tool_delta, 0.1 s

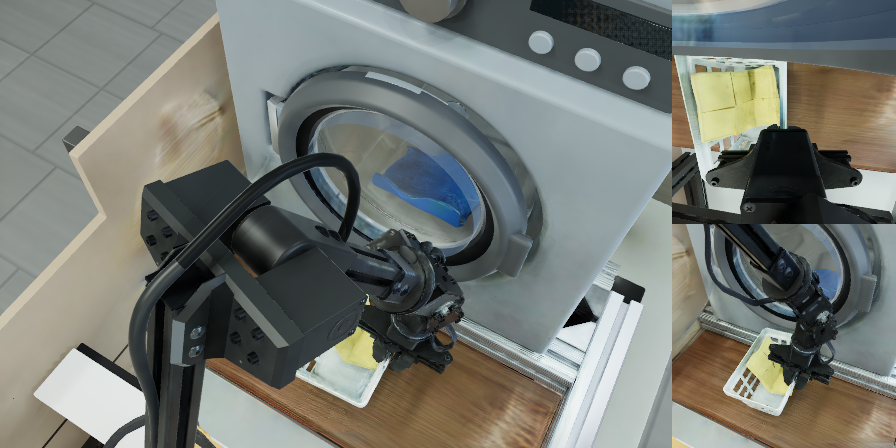R 55 632 262, -12 99 9, 87 15 -48, 7. Camera 715, 0 84 55, 100 0 0

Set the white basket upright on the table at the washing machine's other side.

R495538492501499503493
